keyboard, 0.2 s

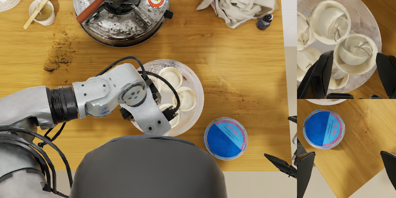R 259 647 32, -54 74 39, 59 0 81, 82. L -8 715 98, 18 97 -15, -83 7 -55, 53. Camera 774, 0 99 17, 100 0 0

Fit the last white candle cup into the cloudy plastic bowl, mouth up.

L> d1 f6 w1 i2 l3 x5
